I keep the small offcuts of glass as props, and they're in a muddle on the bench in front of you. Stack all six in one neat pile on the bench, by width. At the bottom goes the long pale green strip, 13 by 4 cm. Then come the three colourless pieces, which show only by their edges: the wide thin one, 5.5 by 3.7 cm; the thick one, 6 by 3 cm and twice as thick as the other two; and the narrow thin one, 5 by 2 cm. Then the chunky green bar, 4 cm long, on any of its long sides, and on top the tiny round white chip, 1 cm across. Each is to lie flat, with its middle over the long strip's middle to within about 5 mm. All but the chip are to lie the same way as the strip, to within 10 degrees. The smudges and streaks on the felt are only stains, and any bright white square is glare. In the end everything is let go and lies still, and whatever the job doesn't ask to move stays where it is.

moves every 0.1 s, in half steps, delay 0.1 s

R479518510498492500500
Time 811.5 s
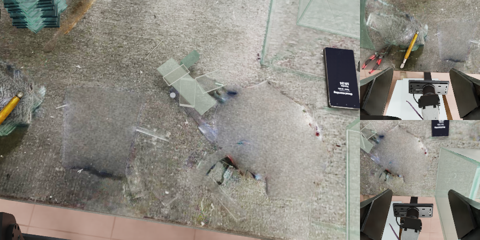C568 R575602310505589546599501488087 L438603324504590543599501489087

R457538521498484500500
R440554528496476500500
R434550533500474498495
R438542536506476498495
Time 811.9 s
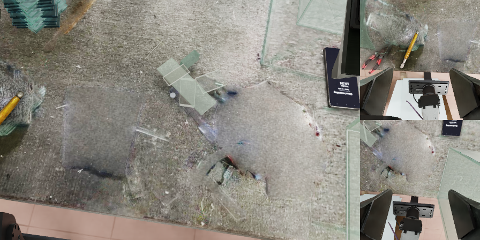C568 R566611312498591540600502501086 L438603324504590543599501489087

R439540538508478497500
R441542538508478497500
R439540540508478497500
R441544542506478498500
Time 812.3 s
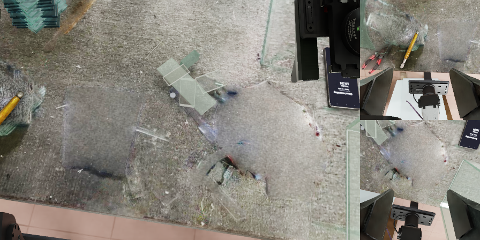C568 R555619317492592539599502516083 L438603324504590543599501489087

R441548542504478498494
R441556544502478496494
R439560542500476496500
R437558543500476496500
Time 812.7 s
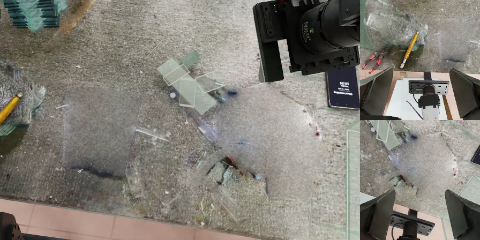C568 R545628322487592537596502528077 L438603324504590543599501489087

R439558542502474496500
R439558542502474496500
R439560540502472496495
R437560541502472496495
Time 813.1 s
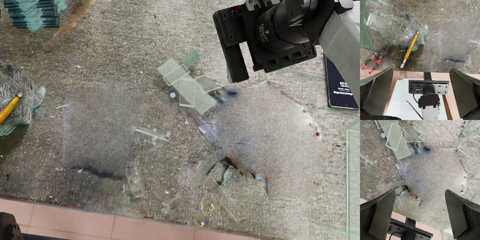C568 R535637327483593534592502540076 L438603324504590543599501489087

R439560538500472496500
R436560537500472496500
R436560537500472496500
R438552536502474496500
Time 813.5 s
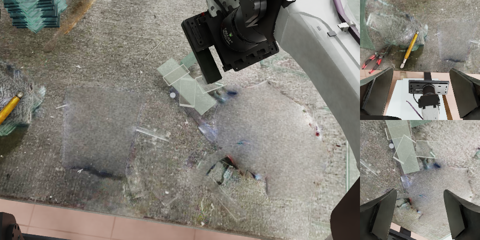C568 R526648331481594529586501551073 L438603324504590543599501489087

R439548540504478498500
R441542542506482498500
R447536542506484500500
R460522533506488500500
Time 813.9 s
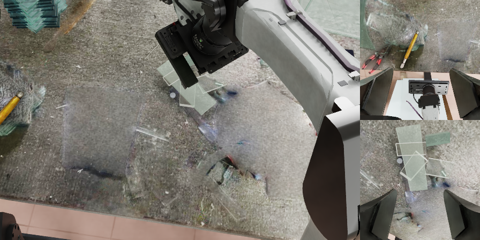C568 R517657335480595525581501559073 L438603324504590543599501489087

R468518528506492500500
R472514526506494500500
R470516524504496500500
R472518522
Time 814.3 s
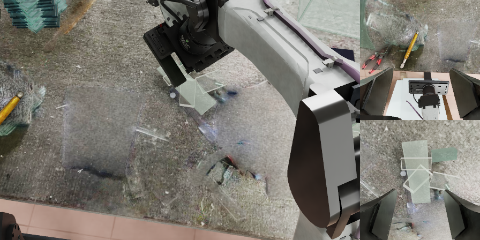C568 R513661337479595525579501561073 L438603324504590543599501489087

R477516518
R479512518
R481510517
R479510518
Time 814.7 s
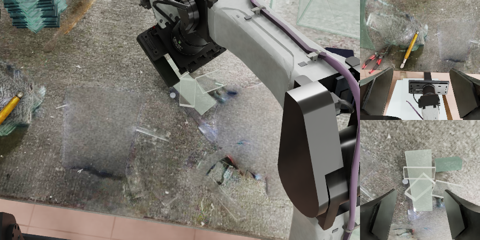C568 R511663338479595525578501562073 L438603324504590543599501489087

R479512516502500498500
R483508513
R489504511
R493500511
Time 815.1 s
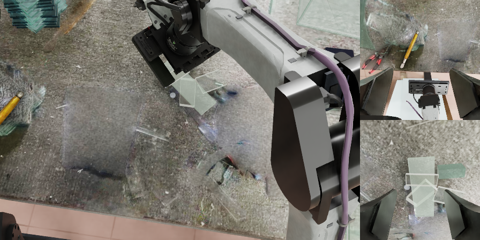C568 R509665339479595524578501563073 L438603324504590543599501489087

R495498510
R495498510
R495498510
R495500508
R496502502
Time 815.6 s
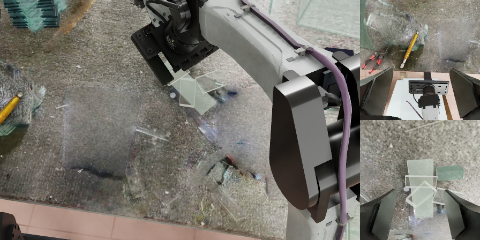C568 R509665340479594526578500562073 L438603324504590543599501489087

hold
hold
hold
hold
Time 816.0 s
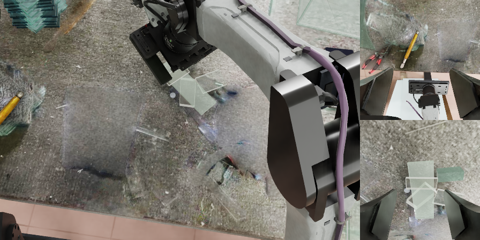C568 R509665340480595526578500562073 L438603324504590543599501489087

R502506502
R502512504
R502518504
R504518504502500502500
R504518504
R506520500
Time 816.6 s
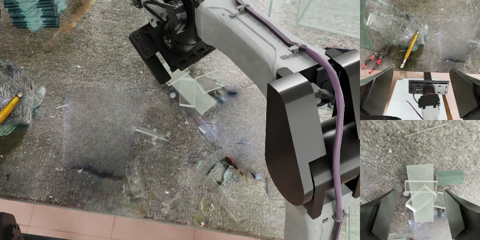C568 R508666342479594527578499562073 L438603324504590543599501489087

R508520493
R509522491
R509520491
R509518491
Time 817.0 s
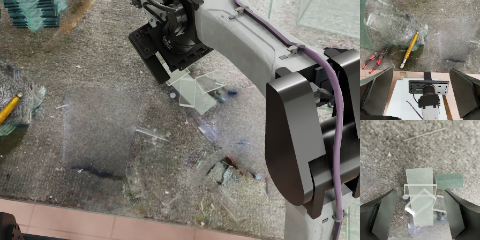C568 R508667342479594528578499562073 L438603324504590543599501489087

R509516491
R511518489
R511518489
R507514489
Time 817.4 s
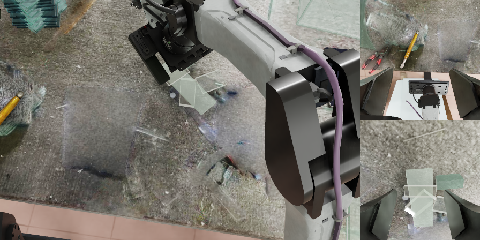C568 R508669341479594527578499562073 L438603324504590543599501489087

R504506494
hold
hold
hold
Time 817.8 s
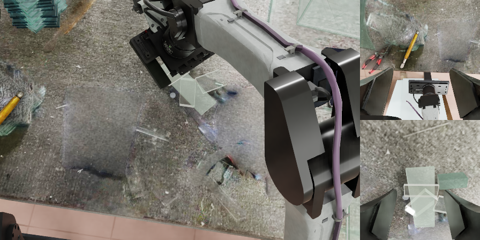C568 R508670341480594526578500562073 L438603324504590543599501489087

hold
hold
R502498502500500500467
R502498502500500500467
R502498502500500500479
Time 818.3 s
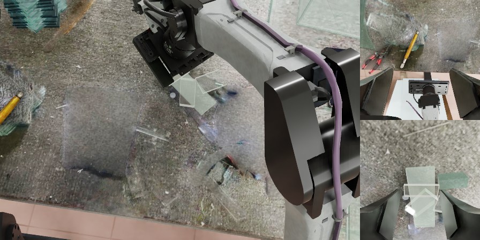C568 R509670341480594526578500562051 L438603324504590543599501489087

R500498500500500500490
R500498500500500500490
R500498500500500500490
R500470500
R500440500
R498424478500492500490
R499416454502484500490
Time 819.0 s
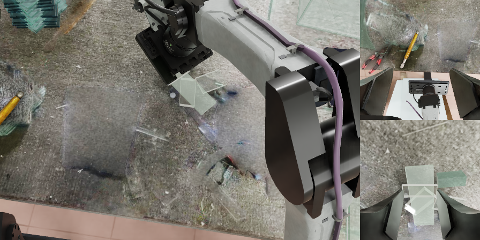C568 R508667342480594527579500562051 L438603324504590543599501489087

R502432420500476500490
R503446400500468500490
R496462394500466500490
R490476394498462502490
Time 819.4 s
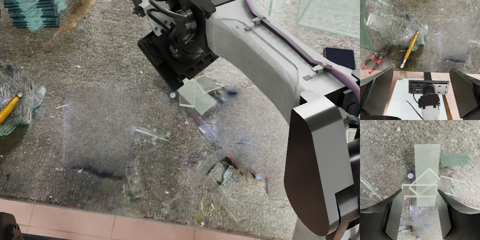C568 R511661330479595525572498570051 L438603324504590543599501489087

R491480398500462504490
R489478409502464506490
R485496433505470508490
R481512459507476508490
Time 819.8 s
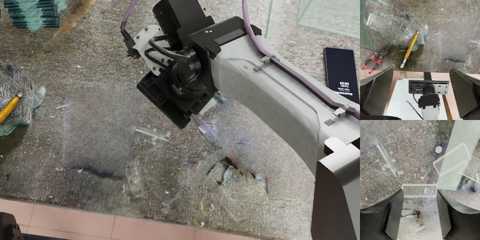C568 R512661315477596518560499580051 L438603324504590543599501489087

R482522477507482508490
R479522491507488508490
R476514502509490509490
R474510506507492510490
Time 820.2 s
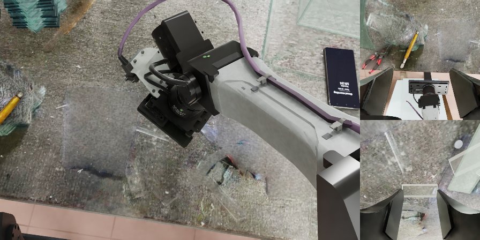C568 R512667312476596517556499583051 L438603324504590543599501489087

R478512504505494510490
R480510501503494508490
R484514497500494506490
R484518497500494504490
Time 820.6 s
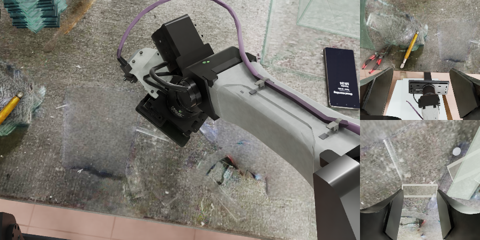C568 R511669313475595520556498583051 L438603324504590543599501489087

R486518495498494504490
R486516495498494504490
R486512495500494504490
R486508495500494504490
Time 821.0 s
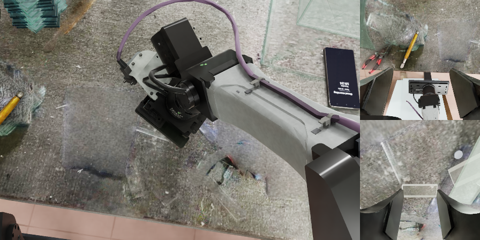C568 R511671313475595519556498583051 L438603324504590543599501489087

R486506495500494504490
R486504495498494504490
R485504493498494504490
R487502491498494504490
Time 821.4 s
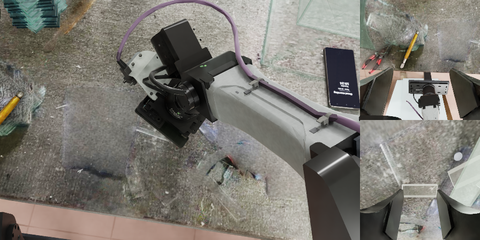C568 R511672314474595520556498583051 L438603324504590543599501489087

R487502493498494504490
R489502493498496504490
R492500495
R496500496
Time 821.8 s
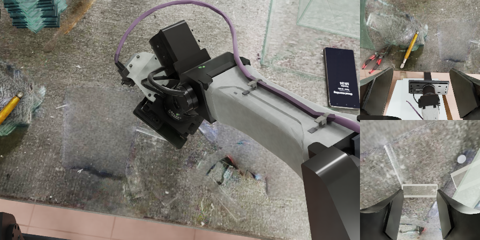C568 R509672313472594519554499584051 L438603324504590543599501489087

hold
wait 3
R500502500
R500506500
R500504500500500500515
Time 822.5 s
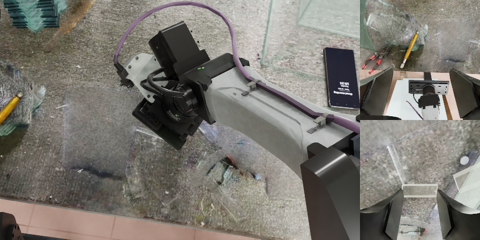C568 R509672312472594518554500584051 L438603324504590543599501489087

R500504500500500500515
R500502502500500500512
hold
hold
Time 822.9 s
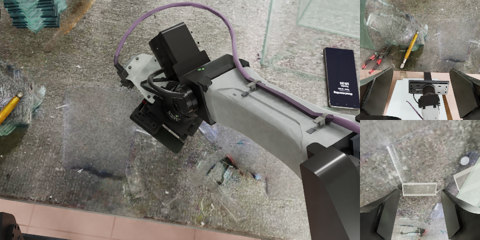C568 R509672313472594519554500584065 L438603324504590543599501489087

hold
R500474500
R500444500
R503420510500504498500
R504400522500506496500
R513418545495516492500
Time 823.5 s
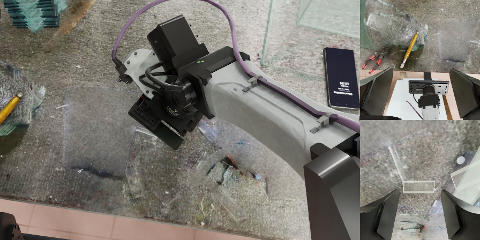C568 R507666315472594519554499584065 L438603325504590543599501489087

R526444560491524487500
R536476558485528481500
R546502553478532477494
R545504543478532477494
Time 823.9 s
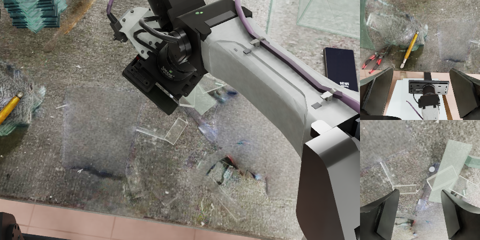C568 R507660327475595519559500580063 L438603325504590543599501489087

R541496543482530479500
R541492535485528481500
R537502519487524485500
R534510506489520485500
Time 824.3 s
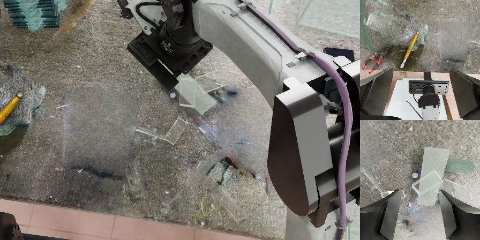C568 R508661336480597516567501575060 L438603325504590543599501489087

R532516498491516487500
R528512502493514488500
R527510506495514490500
R525510508495514490500
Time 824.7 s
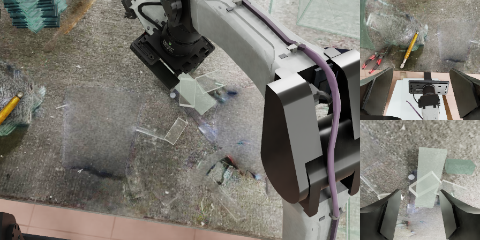C568 R510664335483598513568502573060 L438603325504590543599501489087

R523510510497514490500
R521506513499514490500
R521500513499512492500
R519494513501512492500
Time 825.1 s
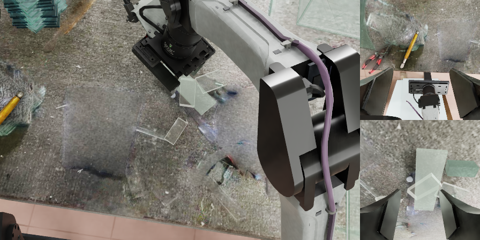C568 R510667335485598511569503572060 L438603325504590543599501489087

R519492513502512494500
R519492511502512494500
R519492511502510494500
R519492511502510494500
R517492509502510494500
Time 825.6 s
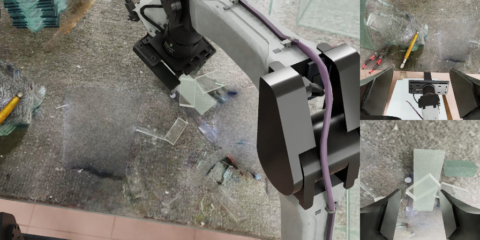C568 R511666336485598512571502571060 L438603325504590543599501489087

R512496501500506494500
R508500495498504494500
R505502492
R501502492
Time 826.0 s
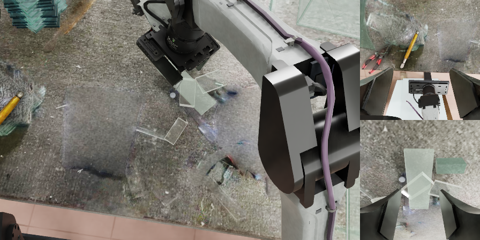C568 R513666337488598514573499568060 L438603325504590543599501489087

R500500494
R498500496
hold
hold
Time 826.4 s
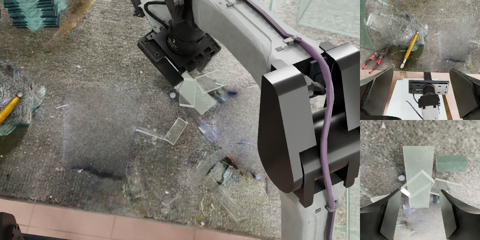C568 R513666337489599513574500568060 L438603325504590543599501489087

hold
R500508500
R500514500
R500520498
R500524498
R502530498
R500530500
R498528504
R496524506
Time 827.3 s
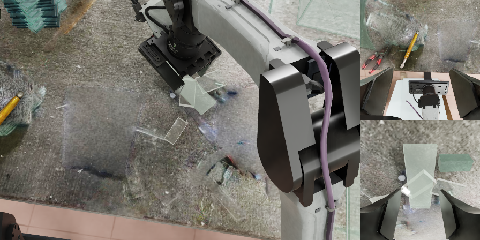C568 R514668335490599511574500568060 L438603325504590543599501489087

R496520506
R496518506
R496516504
R496516504
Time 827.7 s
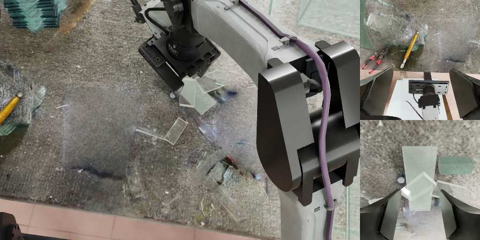C568 R514669336489599511574500568060 L438603325504590543599501489087

R498516504
R498514504
R498512502
R496506504
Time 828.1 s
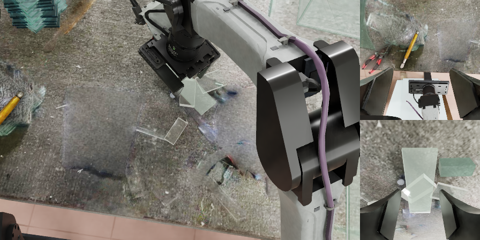C568 R514671336489599512574500568060 L438603325504590543599501489087

R498502504
hold
hold
hold
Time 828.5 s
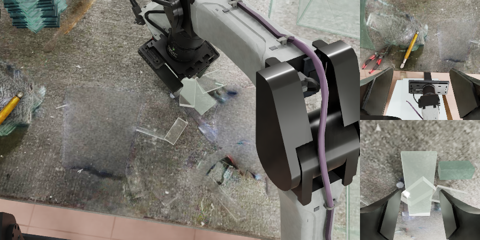C568 R513671336489599513574500568060 L438603325504590543599501489087

hold
R500500498498498500469
R500500498498498500469
R500500498498498500481
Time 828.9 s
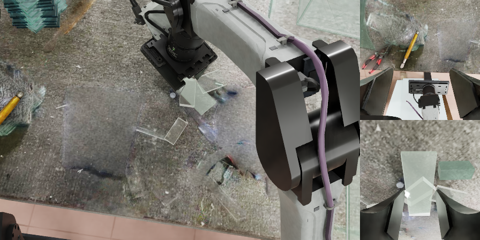C568 R513671336489599513574500568040 L438603325504590543599501489087

R500500498498498500490
R500500498500500500490
R498500500500498500490
R500466500
R500434500
R504418494500510500490
R509416483500522500490
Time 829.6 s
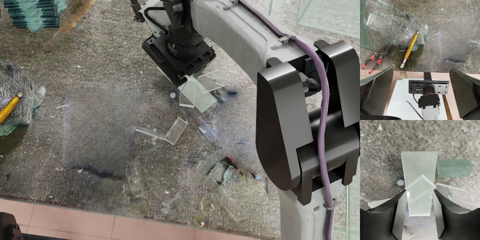C568 R513667338488598513573499568040 L438603325504590543599501489087

R520438465498538500490
R523444456500550500490
R525444458504558502490
R529448460506562502490
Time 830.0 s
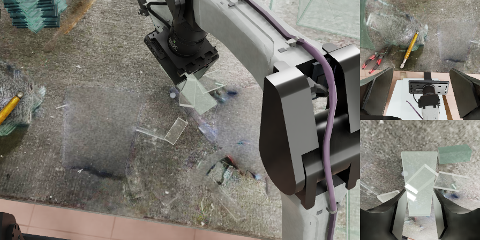C568 R514664333491599511583501555040 L438603325504590543599501489087

R529454464508566501490
R530460468508568499490
R524462474510568499490
R523462478512566501490
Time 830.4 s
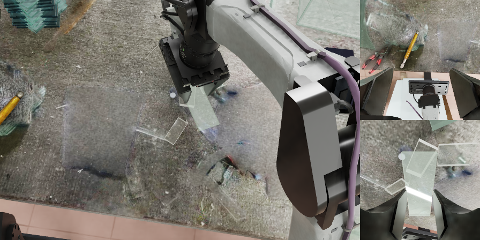C568 R518663326496599510595501530040 L438603325504590543599501489087

R523464478514566501490
R525464478514566501490
R523464480516568501490
R523466480516568501490
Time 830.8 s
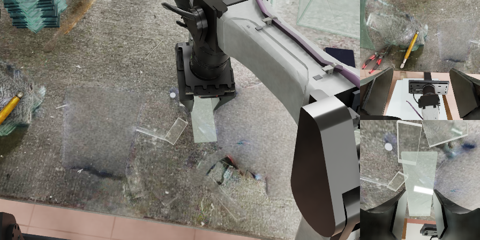C568 R521662320501600510600499503040 L438603325504590543599501489087

R523468480516568501490
R525468482516568501490
R525474482514568499490
R525478482514568499490
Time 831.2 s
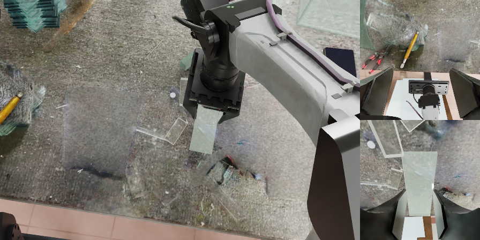C568 R524662315505599510597498474040 L438603325504590543599501489087

R521500486514558499490
R517514491514548499490
R512516501514536501490
R507512514516526501490
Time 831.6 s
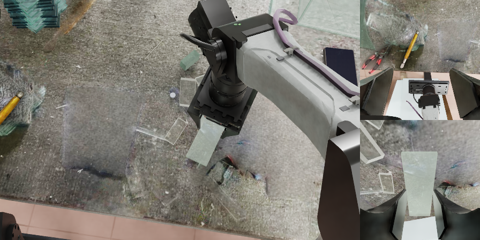C568 R527667310509599507589495454040 L438603325504590543599501489087

R506506522518518501490
R504506522516512501490
R505506518514510499490
R505504516512508499490
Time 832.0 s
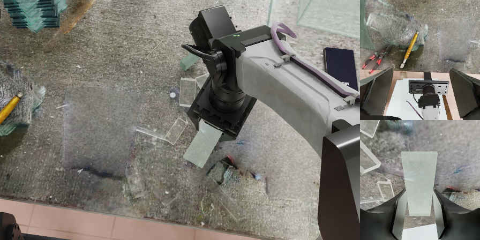C568 R526670312508599511587498450040 L438603325504590543599501489087

R507506514510508497490
R507508512508508497490
R507510512506508498490
R509512507506508498490
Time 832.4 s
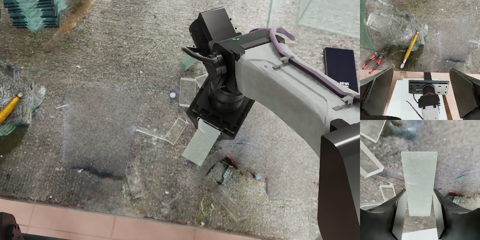C568 R526671313508599512587499450040 L438603325504590543599501489087

R509510507506508498490
R508504505506508498490
R509500507506508498490
R509498507506508498490
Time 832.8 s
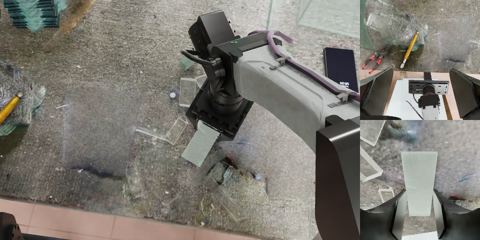C568 R526673313508599513587500450040 L438603325504590543599501489087

R508498505504508498490
R510498503504508498490
R508498503504506498490
R506496504504504498490
